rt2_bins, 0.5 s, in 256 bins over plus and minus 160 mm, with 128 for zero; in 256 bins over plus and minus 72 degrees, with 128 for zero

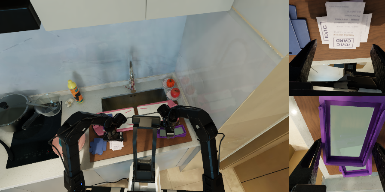R 327 -145 67, 0 0 -100, 100 2 0, 66. L 254 184 68, -1 -1 -100, 9 -100 0, 71. Camera -104 2 1071, 57 1 -82, 4 -100 1

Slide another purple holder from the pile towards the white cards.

0 112 182 127 129 127 137 111 128 128 128 128 128 128 63
